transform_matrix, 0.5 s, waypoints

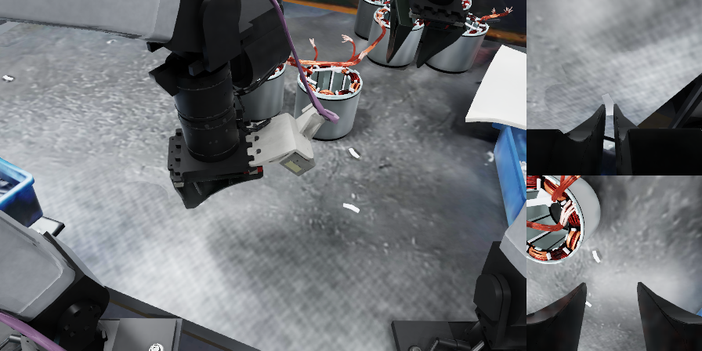R 399 -194 165, 35 17 -92, 4 -99 -16, 48. L 163 112 88, 7 -7 -100, -99 -11 -6, 8. Camera -161 37 456, 70 -2 -71, 0 -100 2
right matrix: 0.936 0.042 0.350 0.399 -0.018 -0.986 0.167 -0.194 0.352 -0.162 -0.922 0.165; gripper: 0.048
left matrix: 0.108 -0.992 0.068 0.163 -0.991 -0.113 -0.069 0.112 0.076 -0.060 -0.995 0.088; gripper: 0.008

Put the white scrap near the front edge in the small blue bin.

right matrix: 0.936 0.042 0.350 0.399 -0.018 -0.986 0.166 -0.194 0.352 -0.162 -0.922 0.165; gripper: 0.050
left matrix: 0.379 -0.905 0.192 0.191 -0.923 -0.383 0.014 0.189 0.061 -0.182 -0.981 0.119; gripper: 0.000
